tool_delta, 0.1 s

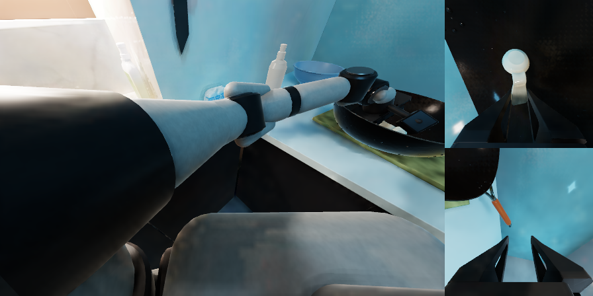R 596 75 157, 86 13 50, 4 -98 19, 41. L 498 250 362, 67 72 15, -70 69 -19, 27. Base. Camera 311, 0 72 70, 100 0 0

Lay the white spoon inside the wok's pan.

R500500500500500500501 L499502505499499499486 B500500500
